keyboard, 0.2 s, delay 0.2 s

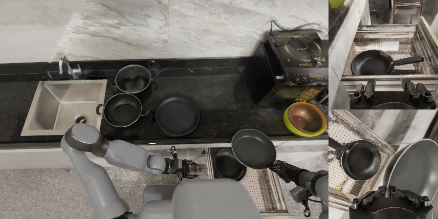R 479 911 168, -20 88 44, -53 -47 71, 7. L 174 1068 171, 77 64 1, 2 -1 -100, 51. Camera 1447, -1 89 46, 100 1 0

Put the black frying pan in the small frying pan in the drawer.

R> d5 f1 s11 e1 x7
